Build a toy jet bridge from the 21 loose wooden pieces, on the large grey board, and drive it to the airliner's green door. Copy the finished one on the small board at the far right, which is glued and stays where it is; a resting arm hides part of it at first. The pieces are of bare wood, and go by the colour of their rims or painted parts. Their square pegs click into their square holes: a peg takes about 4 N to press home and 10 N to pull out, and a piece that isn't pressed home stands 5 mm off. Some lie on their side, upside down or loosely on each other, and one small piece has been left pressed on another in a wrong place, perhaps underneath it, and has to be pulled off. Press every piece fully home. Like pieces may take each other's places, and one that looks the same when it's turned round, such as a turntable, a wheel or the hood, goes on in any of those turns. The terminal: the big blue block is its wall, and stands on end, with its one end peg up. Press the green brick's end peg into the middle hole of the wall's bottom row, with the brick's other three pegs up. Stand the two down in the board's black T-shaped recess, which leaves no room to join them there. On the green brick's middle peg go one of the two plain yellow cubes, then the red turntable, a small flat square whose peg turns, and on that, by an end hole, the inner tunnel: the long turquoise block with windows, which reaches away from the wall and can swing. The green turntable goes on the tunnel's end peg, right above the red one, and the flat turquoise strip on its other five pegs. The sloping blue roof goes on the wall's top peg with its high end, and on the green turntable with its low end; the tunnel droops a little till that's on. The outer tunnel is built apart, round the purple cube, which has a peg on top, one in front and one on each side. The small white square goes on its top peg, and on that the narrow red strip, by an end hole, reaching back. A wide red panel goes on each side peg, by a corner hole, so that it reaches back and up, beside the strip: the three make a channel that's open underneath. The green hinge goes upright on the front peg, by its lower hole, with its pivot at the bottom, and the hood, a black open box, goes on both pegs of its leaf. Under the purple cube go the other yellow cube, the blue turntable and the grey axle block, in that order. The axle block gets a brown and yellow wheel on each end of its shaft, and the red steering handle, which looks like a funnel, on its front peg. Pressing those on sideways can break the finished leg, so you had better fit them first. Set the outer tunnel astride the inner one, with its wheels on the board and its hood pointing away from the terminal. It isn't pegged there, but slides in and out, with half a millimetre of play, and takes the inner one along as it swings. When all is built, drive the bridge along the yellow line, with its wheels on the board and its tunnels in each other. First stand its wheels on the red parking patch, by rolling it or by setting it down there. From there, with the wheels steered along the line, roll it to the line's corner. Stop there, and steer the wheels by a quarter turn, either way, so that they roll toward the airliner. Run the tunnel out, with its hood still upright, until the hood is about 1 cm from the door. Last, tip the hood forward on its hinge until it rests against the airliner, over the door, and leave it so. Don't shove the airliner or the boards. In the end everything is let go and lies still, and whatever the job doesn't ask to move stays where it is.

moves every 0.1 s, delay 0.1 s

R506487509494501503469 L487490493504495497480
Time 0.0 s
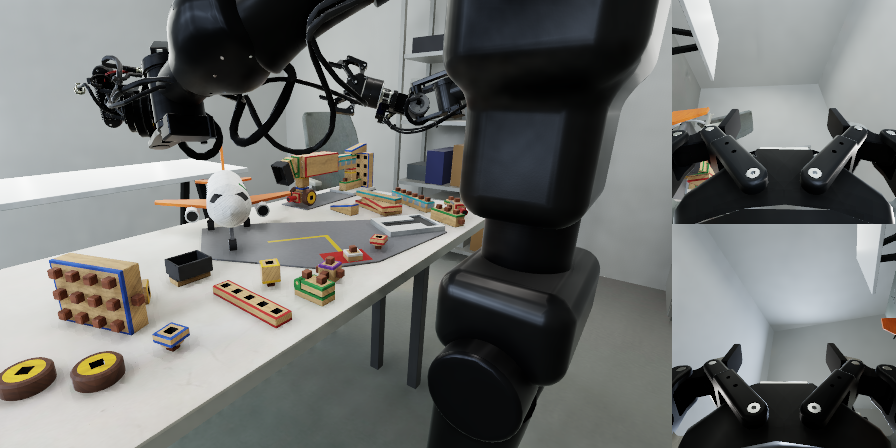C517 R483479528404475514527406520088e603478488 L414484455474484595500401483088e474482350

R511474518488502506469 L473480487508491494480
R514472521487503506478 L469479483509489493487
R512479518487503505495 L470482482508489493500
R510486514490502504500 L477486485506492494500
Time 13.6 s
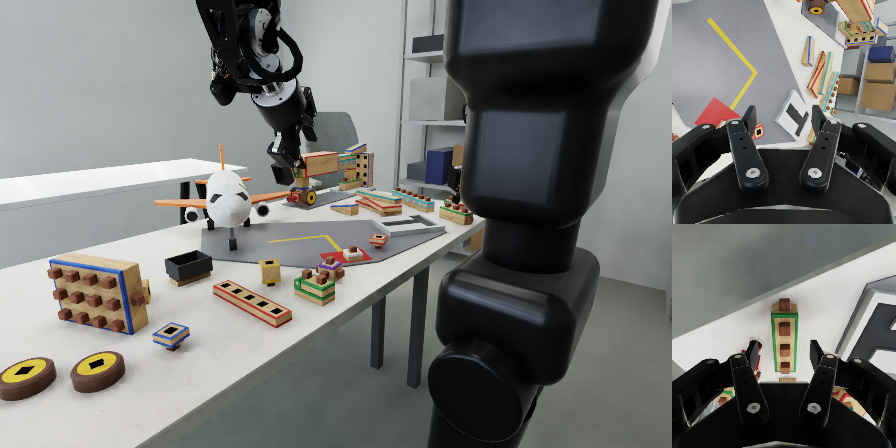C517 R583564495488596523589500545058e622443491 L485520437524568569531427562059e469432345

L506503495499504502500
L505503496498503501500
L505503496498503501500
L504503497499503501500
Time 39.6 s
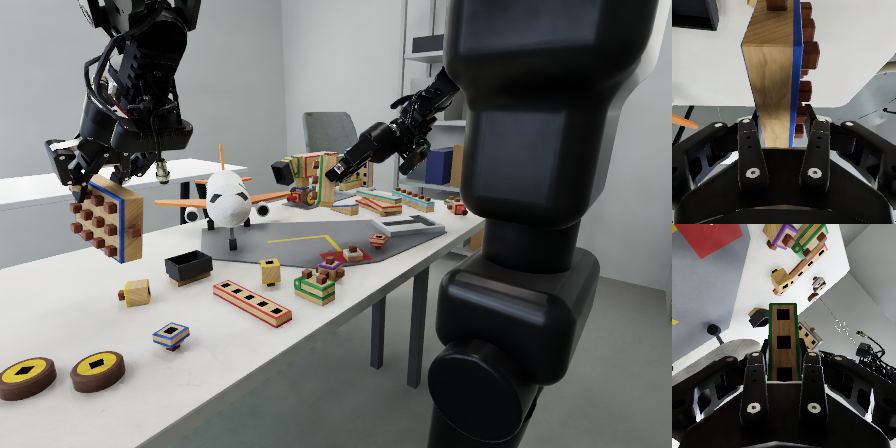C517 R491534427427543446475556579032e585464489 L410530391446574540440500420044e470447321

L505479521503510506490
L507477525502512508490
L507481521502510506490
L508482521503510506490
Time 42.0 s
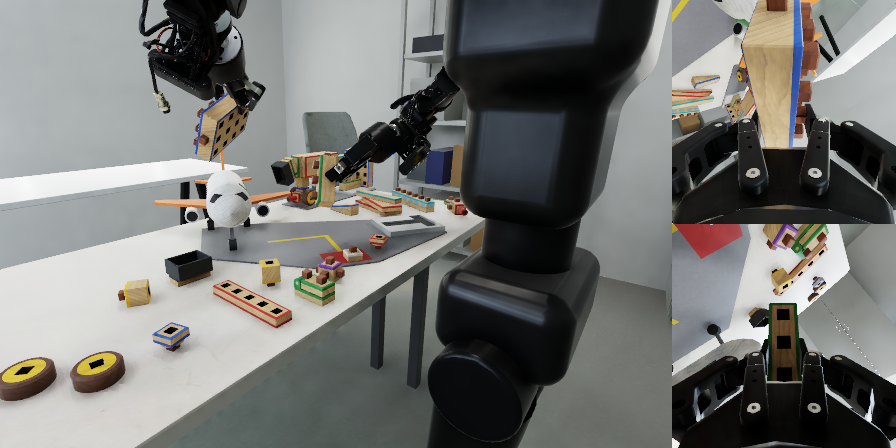C517 R491534427427543446475556579032e585464489 L451498439495549587413455520044e469442324

L528498510499516509490
L530498510499517509490
L530502508498517509490
L529502508498517509490
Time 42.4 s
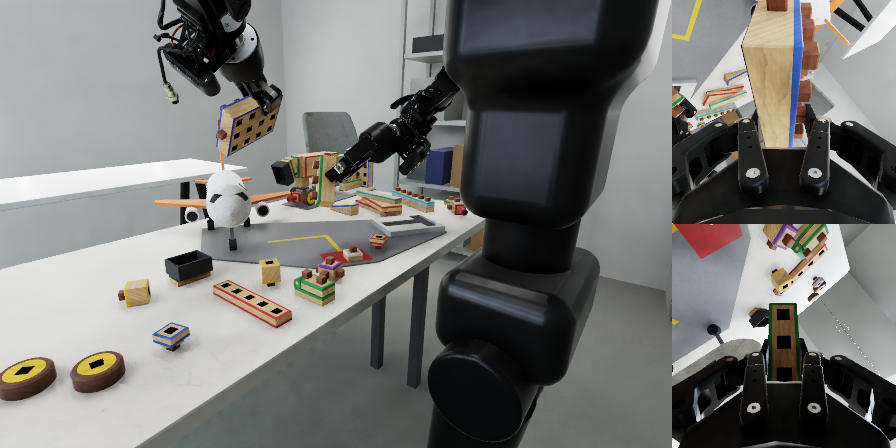C517 R491534427427543446475556579032e585464489 L463499443509552585427446541044e468442328

L527506506498516509490
L527508505498516509490
L526511503497516509490
L525512502497516509490
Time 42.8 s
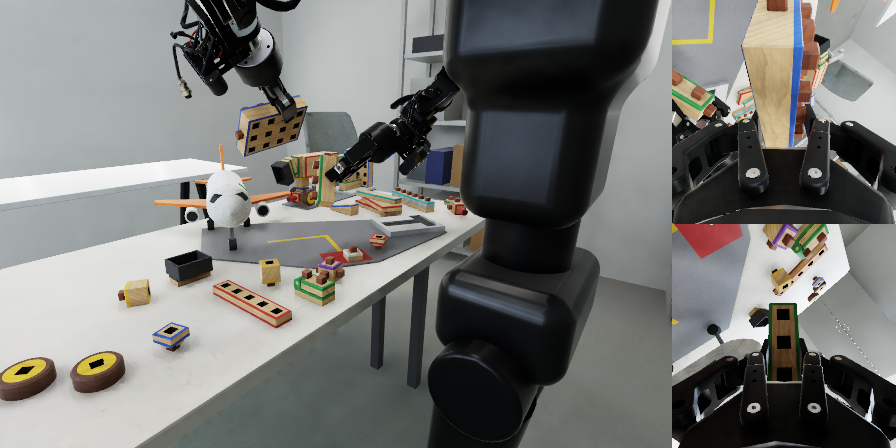C517 R491534427427543446475556579032e585464489 L474503444521558579446440559044e468441332

L515507502498510506490
L512507502499508505490
L512508501499509506490
L514509500498509505490
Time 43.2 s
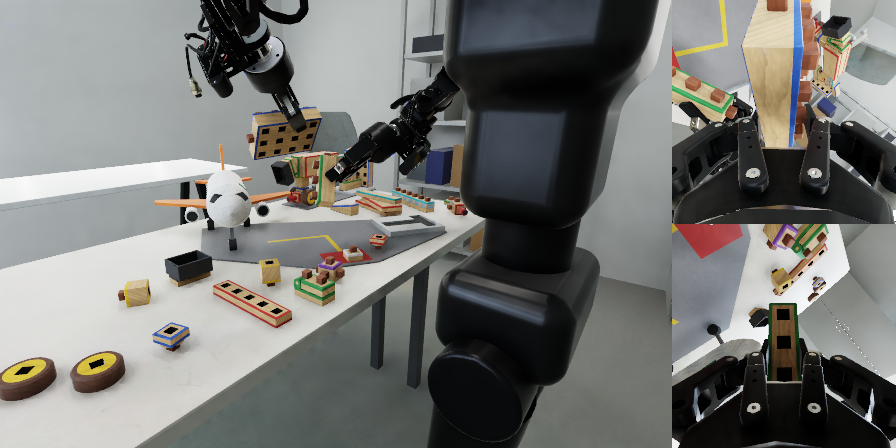C517 R491534427427543446475556579032e585464489 L480507444527562573461437567044e467441335

L509505501499506504490
L507504500500504503490
L506504499500503502490
L507504499500503501490
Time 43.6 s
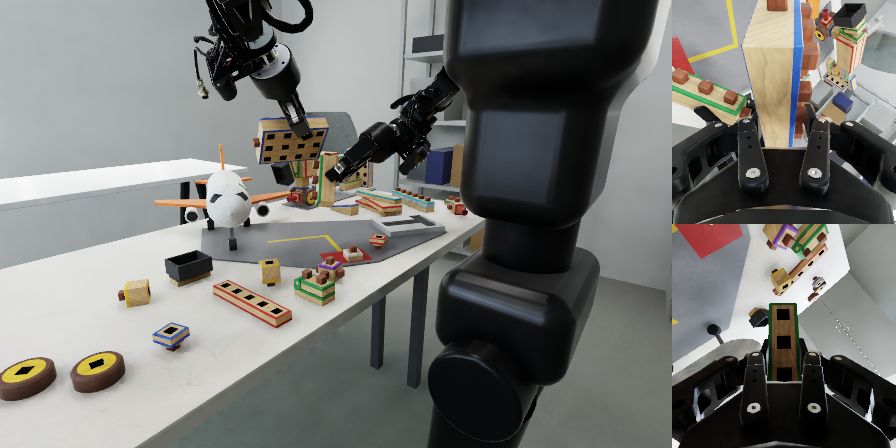C517 R491534427427543446475556579032e585464489 L482510444528565570469437571044e467442337

L507505499500503501490
L507505499499503502490
L507505499499503502490
L505502500
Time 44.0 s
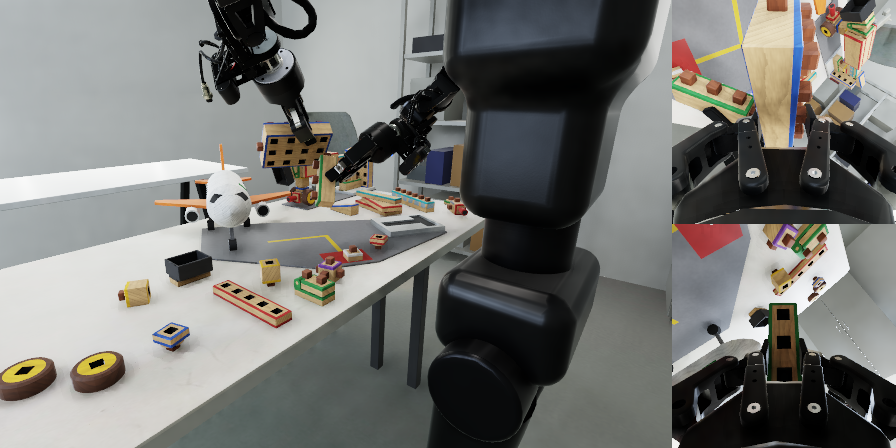C517 R491534427427543446475556579032e585464489 L484513443529567568473437573044e467442338

L502499501
L501498501
L501498501
L501498501
L501498501
L501499501
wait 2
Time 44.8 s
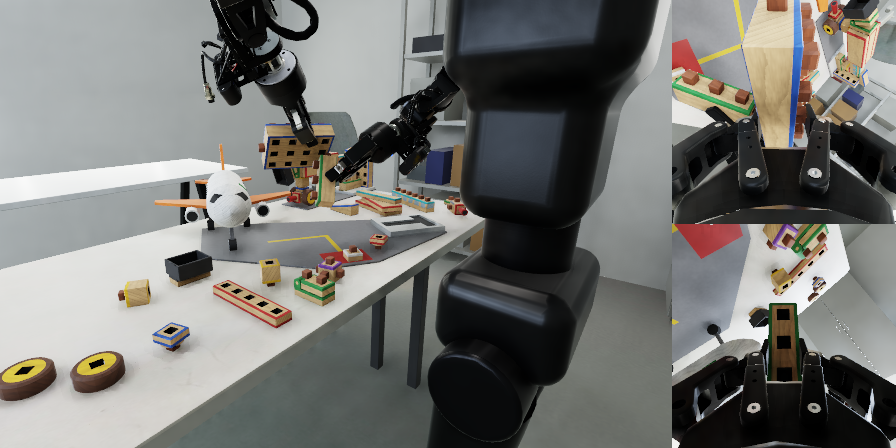C517 R491534427427543446475556579032e585464489 L484512443529567568473437573044e467442338

hold
R500499501 L502500500
R501498502 L503501499501501499490
R500497502 L502503498
R500497502 L501504497
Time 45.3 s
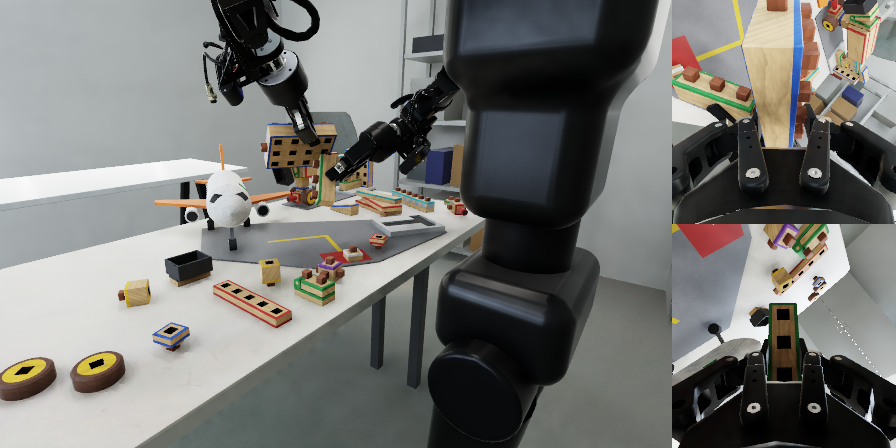C517 R491533428427543447475556579032e585464489 L486512443531566569474436573044e467442338

R498498502 L501502497
R497499502 L502500497
R495500502 L502499498
R494500502 L503498498
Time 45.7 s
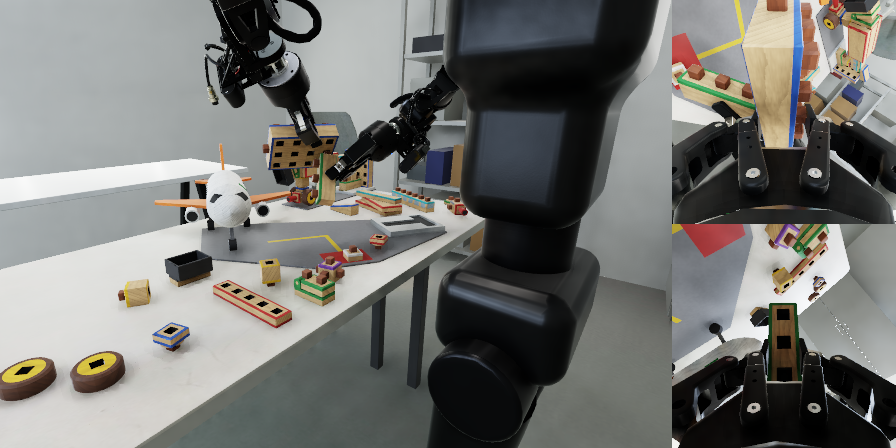C517 R491533428428543446474556579032e585463489 L487513442530566569473436572044e467442337

R497499502498499498490 L504499498501502502490
R500499501496497495490 L504499498503504504490
R501499502496496495490 L504500498504505505490
R501499503497497495490 L504501497504505505490
